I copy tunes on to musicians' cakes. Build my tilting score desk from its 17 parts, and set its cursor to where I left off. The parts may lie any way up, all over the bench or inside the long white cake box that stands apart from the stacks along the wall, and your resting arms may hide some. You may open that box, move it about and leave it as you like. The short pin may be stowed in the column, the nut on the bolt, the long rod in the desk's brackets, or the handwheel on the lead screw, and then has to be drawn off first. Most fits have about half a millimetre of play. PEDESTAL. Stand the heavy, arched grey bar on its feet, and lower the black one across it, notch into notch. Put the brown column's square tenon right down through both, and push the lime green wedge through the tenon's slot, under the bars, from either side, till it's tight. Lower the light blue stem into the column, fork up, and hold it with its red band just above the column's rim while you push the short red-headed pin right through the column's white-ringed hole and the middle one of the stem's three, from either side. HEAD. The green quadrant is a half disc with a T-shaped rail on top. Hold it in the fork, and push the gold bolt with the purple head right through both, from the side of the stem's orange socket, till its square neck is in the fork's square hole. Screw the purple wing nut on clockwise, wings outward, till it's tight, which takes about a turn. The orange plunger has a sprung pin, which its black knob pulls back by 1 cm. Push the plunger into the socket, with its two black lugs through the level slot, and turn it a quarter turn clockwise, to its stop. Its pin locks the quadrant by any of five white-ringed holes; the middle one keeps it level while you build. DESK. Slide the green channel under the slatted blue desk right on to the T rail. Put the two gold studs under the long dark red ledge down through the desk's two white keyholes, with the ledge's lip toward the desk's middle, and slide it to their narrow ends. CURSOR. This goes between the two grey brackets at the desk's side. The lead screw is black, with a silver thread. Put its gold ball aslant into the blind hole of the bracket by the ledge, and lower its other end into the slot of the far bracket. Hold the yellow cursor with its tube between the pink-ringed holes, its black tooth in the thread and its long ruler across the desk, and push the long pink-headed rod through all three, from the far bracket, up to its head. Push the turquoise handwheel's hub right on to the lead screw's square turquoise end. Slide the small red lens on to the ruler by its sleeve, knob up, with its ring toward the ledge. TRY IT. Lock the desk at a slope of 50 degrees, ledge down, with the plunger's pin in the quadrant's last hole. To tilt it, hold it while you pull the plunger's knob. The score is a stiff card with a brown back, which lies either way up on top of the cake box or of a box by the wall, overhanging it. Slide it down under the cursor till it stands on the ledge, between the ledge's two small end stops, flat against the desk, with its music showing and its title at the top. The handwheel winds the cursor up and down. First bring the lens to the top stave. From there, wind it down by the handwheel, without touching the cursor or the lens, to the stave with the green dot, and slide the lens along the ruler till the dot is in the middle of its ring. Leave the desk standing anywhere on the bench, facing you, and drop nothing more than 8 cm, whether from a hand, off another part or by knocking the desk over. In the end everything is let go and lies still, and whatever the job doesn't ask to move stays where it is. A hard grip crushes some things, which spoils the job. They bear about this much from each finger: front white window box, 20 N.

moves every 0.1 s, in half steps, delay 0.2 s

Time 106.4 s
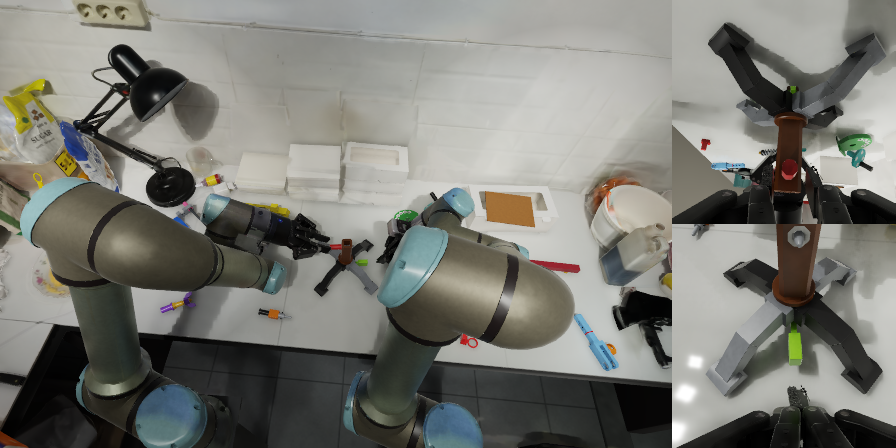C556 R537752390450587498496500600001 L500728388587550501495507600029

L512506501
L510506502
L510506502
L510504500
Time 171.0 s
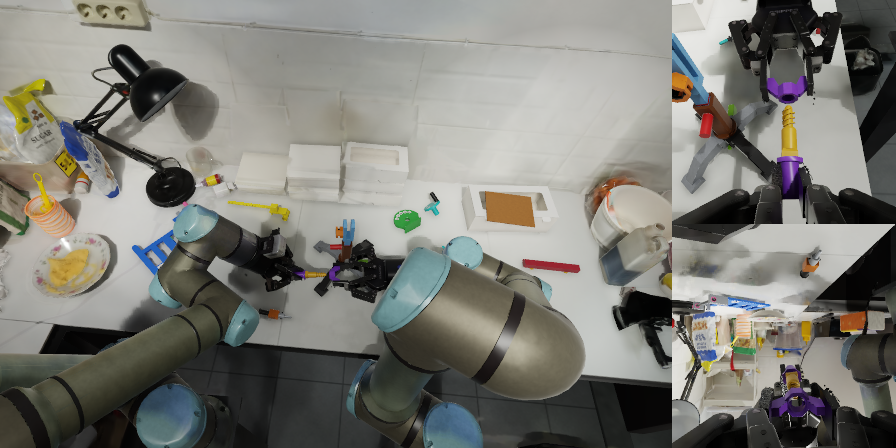C556 R502713359400509502498502400042 L482717360558581507496511401015

R506500500
R504500500
R504500502
R506500502
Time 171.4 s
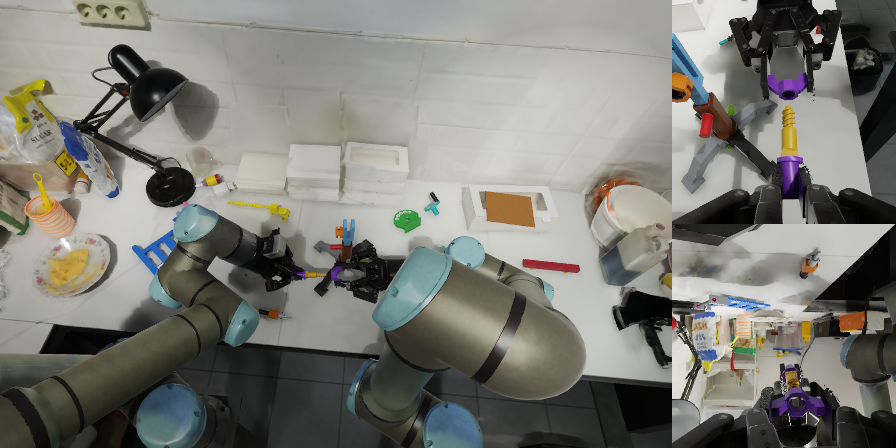C556 R503713359400509502498502400042 L482717360558581507496511401015

R504500500
hold
hold
hold
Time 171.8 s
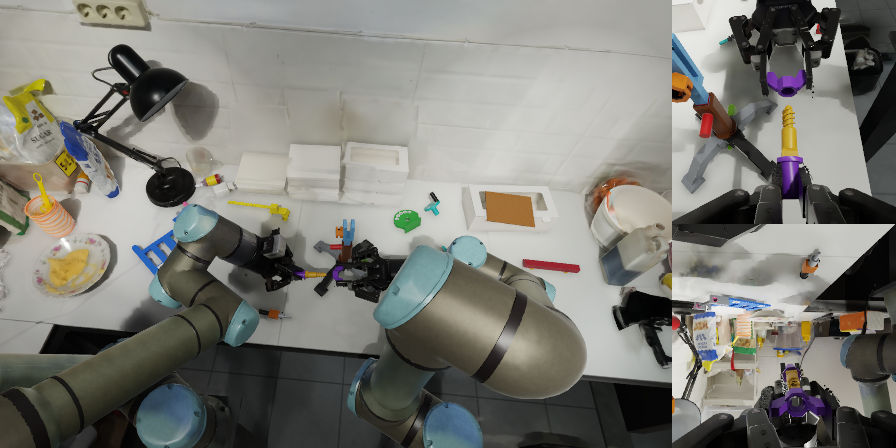C556 R504713359400509502498502400042 L482717360558581507496511401015

hold
R500476500
R500450500
R502432502
R502432502
R502458502
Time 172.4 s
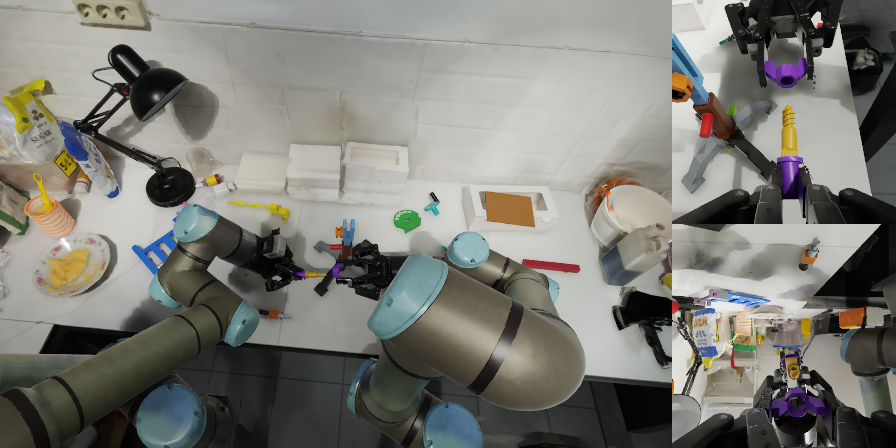C556 R504706359400508502498502400042 L482717360558581507496511401015

R500482500
hold
hold
R500504498502498498490
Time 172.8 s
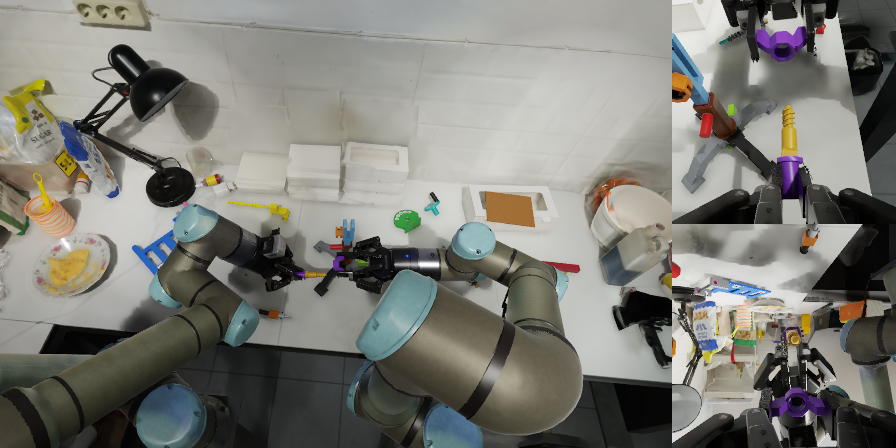C556 R504701359400509502498502400042 L482717360558581507496511401015

R502512492504496496490
R503524482508490492490
R505536474511486485490
R510550467517480481490
R514562463519476475490
